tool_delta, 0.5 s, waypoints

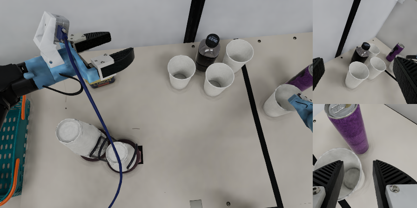R 427 585 198, 31 70 64, 80 18 -58, 40. L -91 417 282, 81 25 53, 59 -42 -70, 95. Camera 720, -1 95 32, 100 1 0

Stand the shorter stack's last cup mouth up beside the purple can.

R476439451517494478547 L502502500499500405501
